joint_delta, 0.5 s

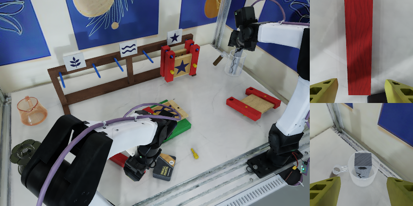R joints -8 95 74 -21 30 24, 443 -458 199, 57 -58 -58, -71 -70 0, 54. L joints -57 80 44 -53 -15 -89, 149 152 41, 21 14 -97, 54 -84 0, 55. Camera -200 257 693, 65 -29 -70, -41 -91 0

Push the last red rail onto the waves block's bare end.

R508476517473518503501 L511517469546500500499
